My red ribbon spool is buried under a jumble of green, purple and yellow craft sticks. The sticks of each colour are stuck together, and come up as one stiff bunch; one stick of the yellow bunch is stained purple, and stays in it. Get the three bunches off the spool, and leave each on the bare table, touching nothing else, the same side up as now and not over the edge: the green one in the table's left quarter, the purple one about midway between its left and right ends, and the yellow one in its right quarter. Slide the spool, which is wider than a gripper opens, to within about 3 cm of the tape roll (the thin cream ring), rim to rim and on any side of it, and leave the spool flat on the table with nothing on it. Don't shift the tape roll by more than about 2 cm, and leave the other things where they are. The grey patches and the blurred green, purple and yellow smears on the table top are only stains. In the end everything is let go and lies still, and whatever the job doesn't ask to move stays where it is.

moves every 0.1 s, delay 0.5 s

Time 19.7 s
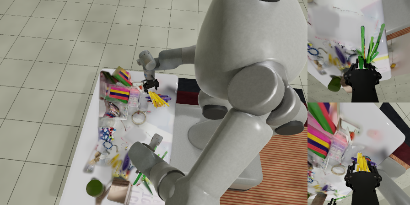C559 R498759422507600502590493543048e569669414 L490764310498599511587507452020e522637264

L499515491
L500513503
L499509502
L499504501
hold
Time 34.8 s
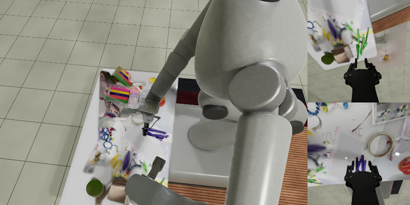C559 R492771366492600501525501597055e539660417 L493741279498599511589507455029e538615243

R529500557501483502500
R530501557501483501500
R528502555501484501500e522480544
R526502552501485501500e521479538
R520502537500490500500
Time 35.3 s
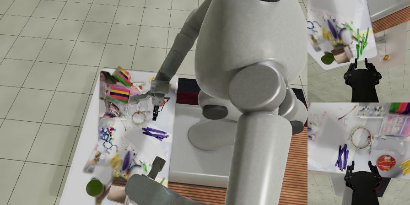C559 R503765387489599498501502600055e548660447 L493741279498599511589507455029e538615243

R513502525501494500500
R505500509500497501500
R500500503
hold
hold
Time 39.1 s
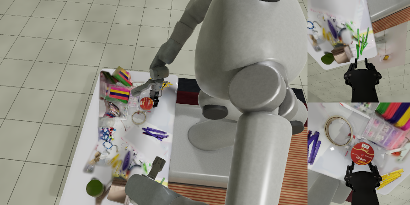C559 R500774411487599495468500595055e548655459 L493741279498599511589507455029e538615243

R512454505
R508468504e515491514
R505480503e512496508
R503492501
R502497501
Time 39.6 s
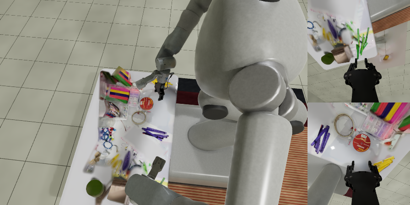C559 R507758413487599496468500595055e554649470 L493741279498599511589507455029e538615243

hold
hold
hold
hold
hold
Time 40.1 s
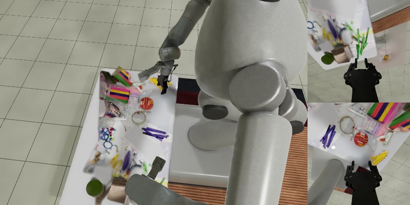C559 R511744414487599495468500595055e560645477 L493741279498599511589507455029e538615243

hold
hold
hold
hold
hold
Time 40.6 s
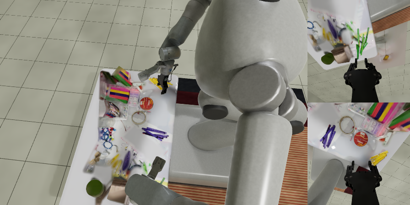C559 R511744415487599495468500595055e560645477 L493741279498599511589507455029e538615243

hold
hold
hold
hold
hold
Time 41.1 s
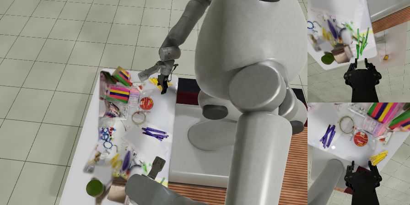C559 R511744415487599495468500595055e560645477 L493741279498599511589507455029e538615243

done
